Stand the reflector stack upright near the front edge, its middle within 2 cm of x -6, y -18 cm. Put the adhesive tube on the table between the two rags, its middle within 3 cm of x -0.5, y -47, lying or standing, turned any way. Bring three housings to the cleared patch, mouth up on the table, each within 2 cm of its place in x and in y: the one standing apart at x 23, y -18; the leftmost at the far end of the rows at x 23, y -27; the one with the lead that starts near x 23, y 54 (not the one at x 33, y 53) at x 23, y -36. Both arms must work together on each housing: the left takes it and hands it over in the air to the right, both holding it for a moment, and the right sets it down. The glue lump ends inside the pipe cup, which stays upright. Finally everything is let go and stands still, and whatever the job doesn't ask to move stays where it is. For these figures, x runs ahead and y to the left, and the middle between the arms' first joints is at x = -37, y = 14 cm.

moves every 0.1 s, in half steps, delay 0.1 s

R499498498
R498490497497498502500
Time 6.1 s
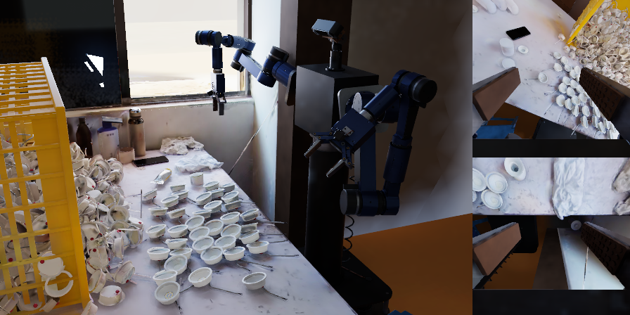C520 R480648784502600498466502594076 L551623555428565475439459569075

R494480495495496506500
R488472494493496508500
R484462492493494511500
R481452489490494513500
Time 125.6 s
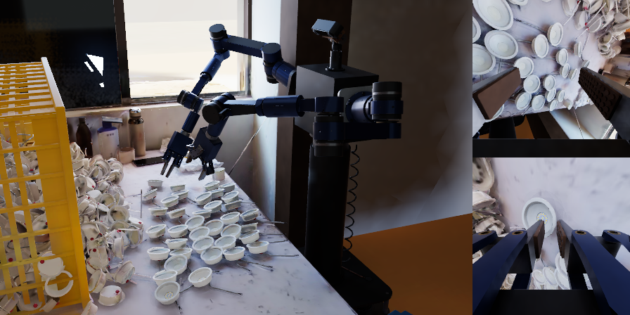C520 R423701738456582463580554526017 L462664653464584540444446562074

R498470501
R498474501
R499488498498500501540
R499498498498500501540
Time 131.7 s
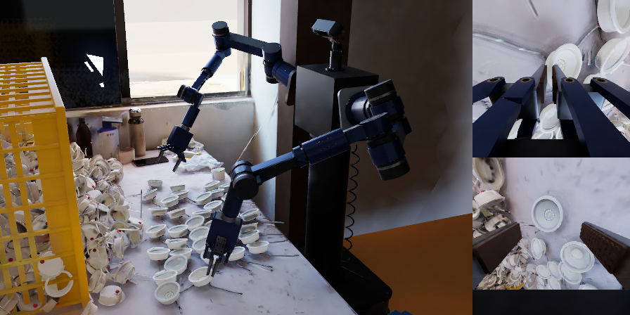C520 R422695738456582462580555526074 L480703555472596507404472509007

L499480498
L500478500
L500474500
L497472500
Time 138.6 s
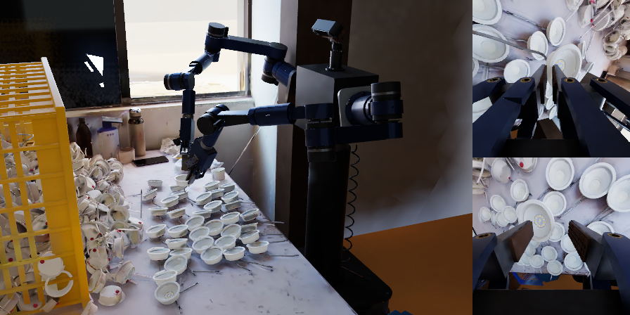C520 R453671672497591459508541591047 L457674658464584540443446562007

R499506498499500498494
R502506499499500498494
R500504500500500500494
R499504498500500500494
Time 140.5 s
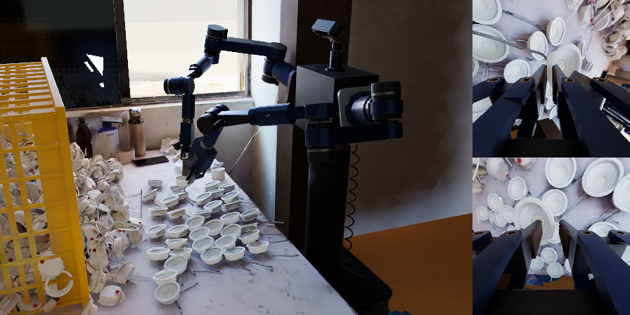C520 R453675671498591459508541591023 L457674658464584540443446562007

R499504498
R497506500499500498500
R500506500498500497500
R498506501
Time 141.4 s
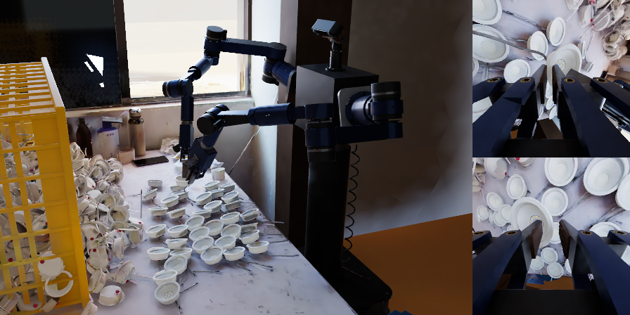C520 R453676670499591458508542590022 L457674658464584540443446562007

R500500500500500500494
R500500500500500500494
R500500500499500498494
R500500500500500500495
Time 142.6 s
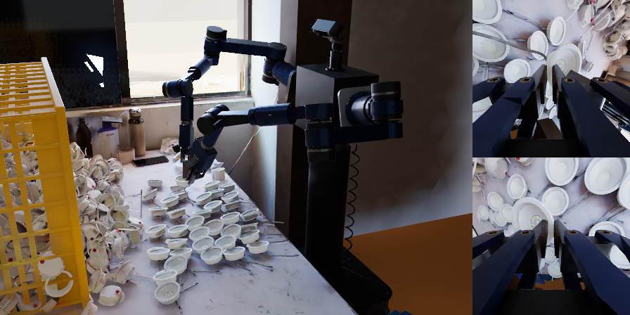C520 R453676670500590457509543590008 L457674658464584540443446562007

hold
L500500500500500500514
L500498500500500500512
L500500500500500500508
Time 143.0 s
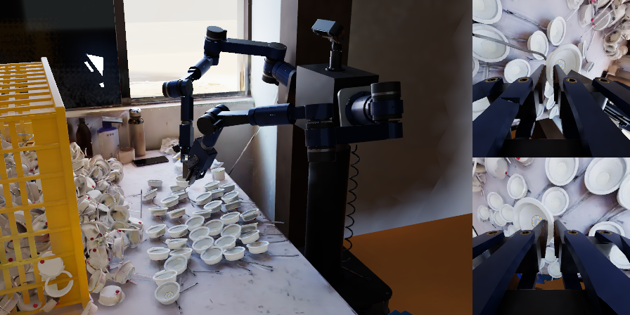C520 R453676670500590457509543590008 L457675658464584540443446562013

hold
hold
hold
L505490496
L509478493
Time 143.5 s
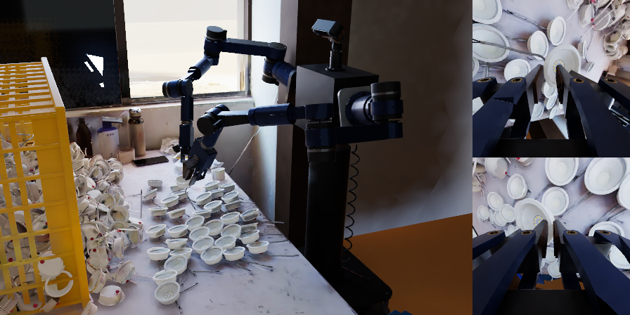C520 R453676670500590457509543590007 L458674657464584540443446562017

L509476488
L509476488
L505484491
L505484491
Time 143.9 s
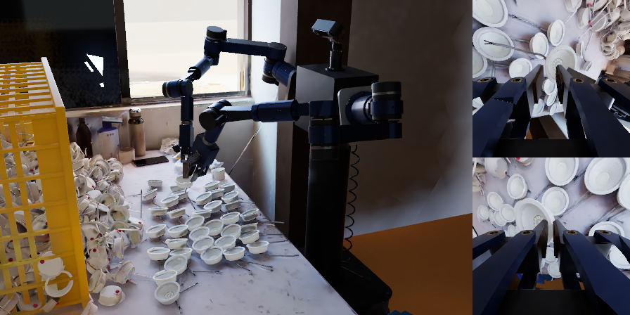C520 R453676670500590457509543590007 L459670655464584540443446562017

L508480491
L509476488
L509476488
L504484492
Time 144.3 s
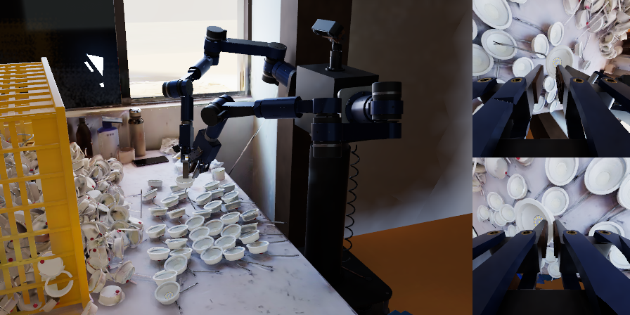C520 R453676670500590457509543590007 L461665653464584540443446562017

L500494497500500500540
L500500500500500500540
L500500500500500500540
L500500500500500500528
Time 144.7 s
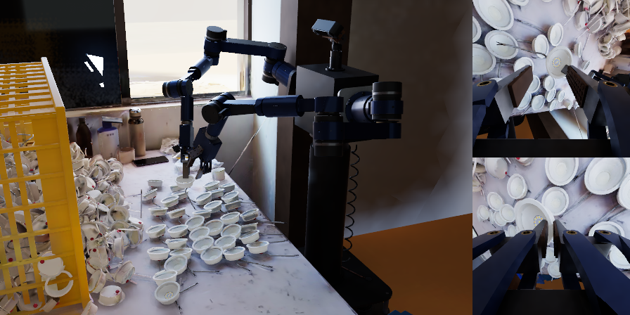C520 R453676670500590457509543590007 L462664652464584540443446562053

L500500500500500500516
L500500500500500500507
hold
hold
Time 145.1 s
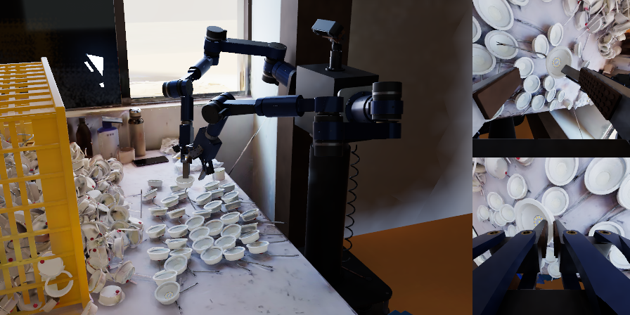C520 R453676670500590457509543590007 L462664652464584540443446562074

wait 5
R495502506499502498500
R474510525498510497500
R448522551494522492500
R429530578491532489500
R411538607491540489500
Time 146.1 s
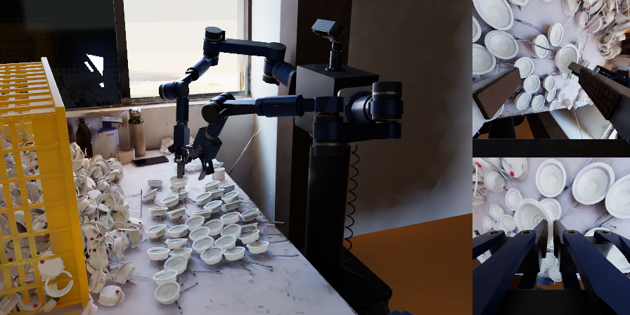C520 R445679678498589454520545587007 L462664652464584540443446562074

R400544636490548487500
R403548659490552487500
R400546684493556491500
R407540699494556492500
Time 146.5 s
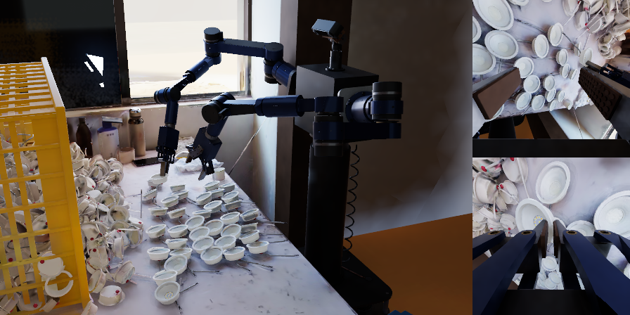C520 R425688707488585449553549569007 L462664652464584540443446562074

R422534703495554494500
R432526710498554497500
R451518700500550500500
R468512677501544502500
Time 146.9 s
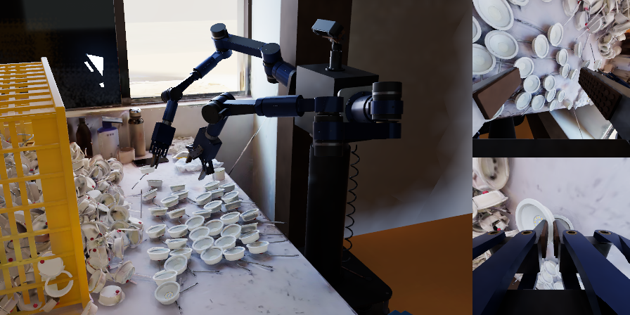C520 R409695749472584454578549540007 L462664652464584540443446562074

R479502648502534503500
R489498610501524502500
R495498565501514502500
R498500527501506502500
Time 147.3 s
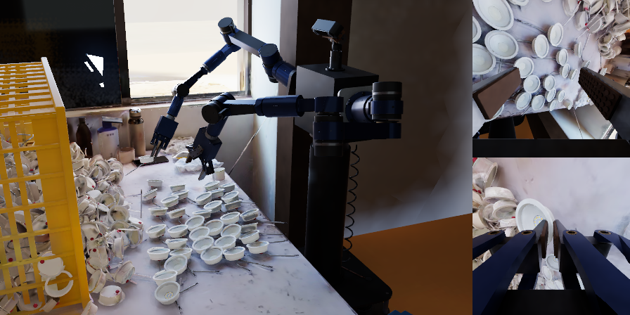C520 R405695776460583462584550521007 L462664652464584540443446562074

R499500506
hold
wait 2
R500512500
R500524500
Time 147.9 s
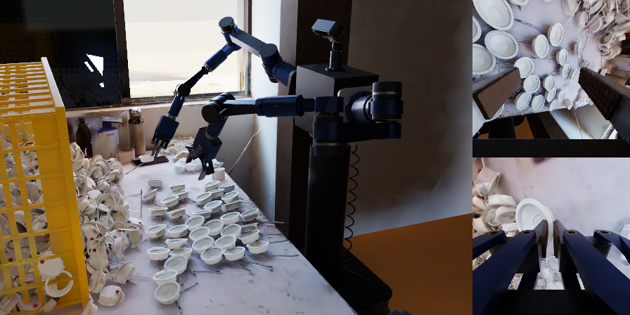C520 R405695778459583463584550520007 L462664652464584540443446562074

R501528502
R502528499
R502530499
R501530502
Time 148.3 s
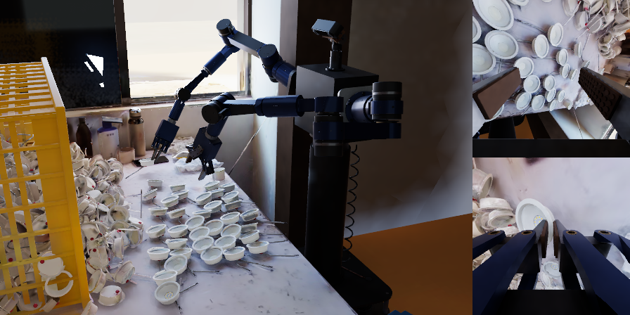C520 R405701779459583463584550520007 L462664652464584540443446562074

R501522502
R502520499
R502524499
R502516499
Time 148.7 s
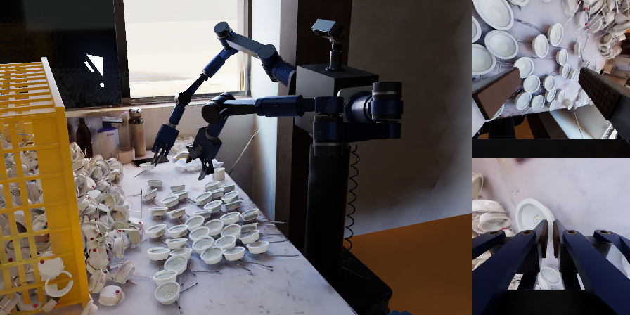C520 R405706779459583463584550520007 L462664652464584540443446562074

R500506500
R500500500500500500514
R501500502500500500510
R500500500500500500506
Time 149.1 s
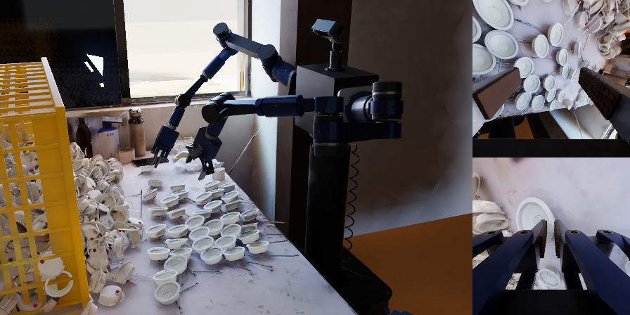C520 R404707778459583463584550520013 L462664652464584540443446562074

hold
hold
hold
R504490505
R508478507
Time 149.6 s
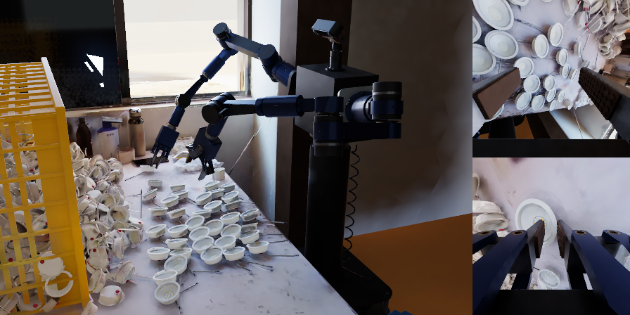C520 R405707778459583463584550520017 L462664652464584540443446562074

R508474507
R506474508
R506478508
R501476504
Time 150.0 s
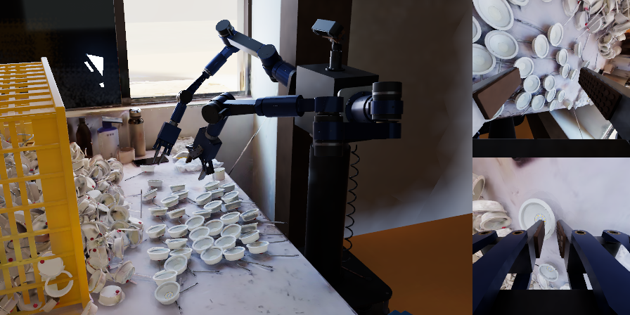C520 R407703780459584463584550520017 L462664652464584540443446562074

R500474500
R500472500
R498472501
R498474501
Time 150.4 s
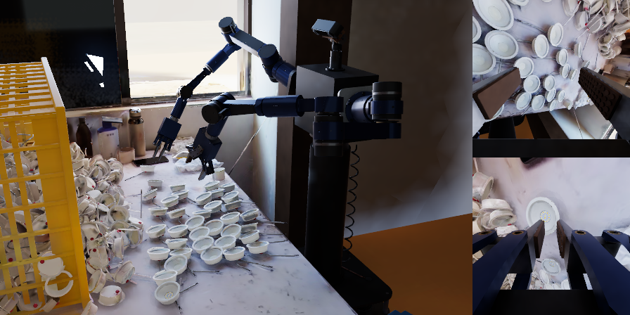C520 R407697781460584463584550520017 L462664652464584540443446562074

R498486501500500500540
R498498501500500500540
R500500500500500500540
R500500500500500500529
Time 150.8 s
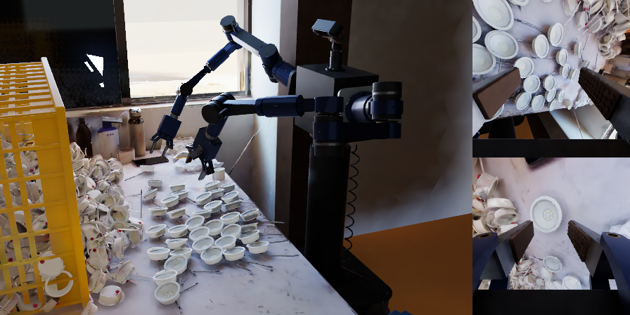C520 R407695781460584463585550520053 L462664652464584540443446562074

R499500498500500500516
R500500500500500500507
hold
hold
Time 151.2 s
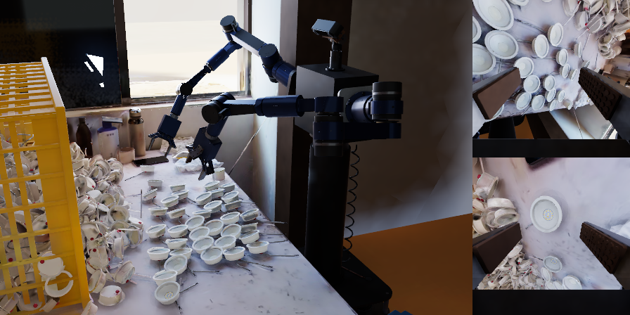C520 R407695781460584463585550520074 L462664652464584540443446562074

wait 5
L495504491500496500500
L487512467499486496500
L475522436500474490500
L465532403500462487500
L461540375499450486500
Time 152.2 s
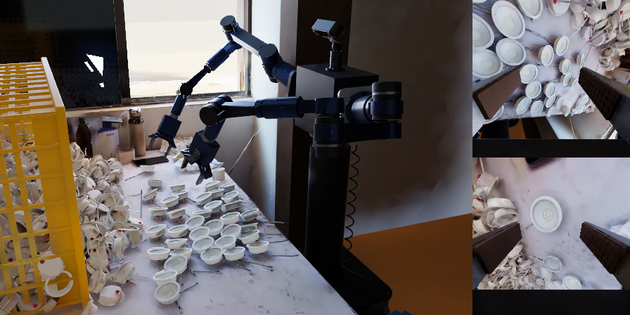C520 R407695781460584463585550520074 L458667643463586535432449553074

L463546351499442483500
L472552334498436481500
L481554320496432482500
L494552312498430484500
